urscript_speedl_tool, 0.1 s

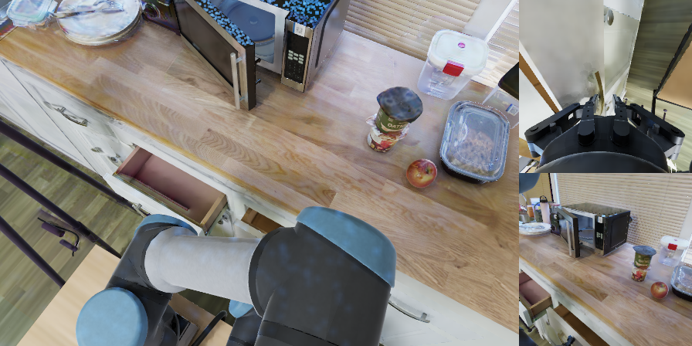R 60 1021 215, -12 79 60, -44 50 -75, 30. Camera 879, 0 89 46, 100 0 0

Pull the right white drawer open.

speedl(in_tool([0.004, -0.004, -0.067, 0.00, 0.00, 0.00]), a=5)
rq_move(164)
